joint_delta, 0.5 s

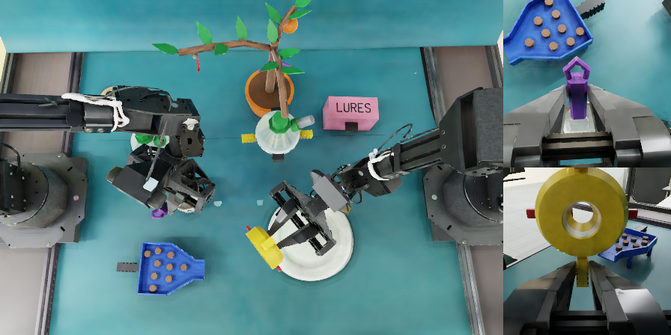R joints -6 28 46 -44 -79 12, -101 -23 109, -61 79 1, 79 61 0, 12. L joints 12 9 20 -27 89 140, -35 168 138, -53 30 -79, 51 86 -1, 17. Camera -138 11 796, 26 0 -97, -1 -100 0

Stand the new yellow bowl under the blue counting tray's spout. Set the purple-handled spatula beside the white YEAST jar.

R500500500500501500488 L490507556531395508483
